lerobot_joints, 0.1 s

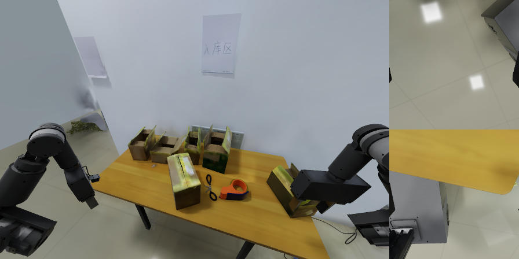R joints 159 -60 54 111 87 -134 -104, 373 -394 216, -1 3 -100, -7 -100 -3, 86. L joints -130 -69 116 -114 -52 137 -7, 435 421 174, -6 0 -100, -67 -74 4, 86. Torso joints 490. Base. Head 0 32. Camera 143 1 679, 85 0 -53, 0 -100 0
{"right_j1.pos": 158.6, "right_j2.pos": -60.1, "right_j3.pos": 53.7, "right_j4.pos": 111.4, "right_j5.pos": 86.6, "right_j6.pos": -133.9, "right_j7.pos": -104.5, "right_grip.pos": 100, "left_j1.pos": -129.6, "left_j2.pos": -68.9, "left_j3.pos": 115.8, "left_j4.pos": -113.7, "left_j5.pos": -51.7, "left_j6.pos": 137.1, "left_j7.pos": -7.3, "left_grip.pos": 100, "t1.pos": 490.1, "forward.pos": 0.0, "left.pos": 0.0, "turn_left.pos": 0.0, "pan.pos": 0.0, "tilt.pos": 31.8}

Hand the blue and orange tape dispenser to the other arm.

{"right_j1.pos": 157.4, "right_j2.pos": -63.0, "right_j3.pos": 50.6, "right_j4.pos": 106.3, "right_j5.pos": 80.9, "right_j6.pos": -127.9, "right_j7.pos": -93.6, "right_grip.pos": 100, "left_j1.pos": -129.6, "left_j2.pos": -68.9, "left_j3.pos": 115.8, "left_j4.pos": -113.7, "left_j5.pos": -51.7, "left_j6.pos": 137.1, "left_j7.pos": -7.3, "left_grip.pos": 100, "t1.pos": 490.1, "forward.pos": 0.0, "left.pos": 0.2, "turn_left.pos": 0.0, "pan.pos": 0.0, "tilt.pos": 31.9}
